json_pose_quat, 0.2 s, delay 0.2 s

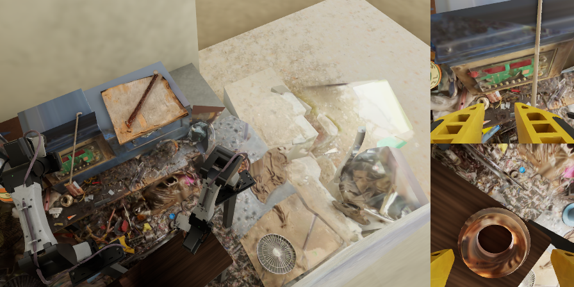R -73 -76 -2, 27 14 -95, 66 -74 8, 94. L 310 269 336, 62 -14 -77, -21 -98 1, 29. Camera -398 6 1256, 44 -26 -86, -50 -86 0
{"right": {"position": [-0.073, -0.076, -0.002], "rotation": [0.016, -0.921, -0.357, -0.156], "gripper": 0.094}, "left": {"position": [0.310, 0.269, 0.336], "rotation": [0.039, 0.935, -0.100, 0.337], "gripper": 0.029}}

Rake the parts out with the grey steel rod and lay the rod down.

{"right": {"position": [-0.030, -0.071, 0.043], "rotation": [0.052, -0.910, -0.377, -0.161]}, "left": {"position": [0.322, 0.229, 0.331], "rotation": [0.063, 0.916, -0.137, 0.372], "gripper": 0.028}}
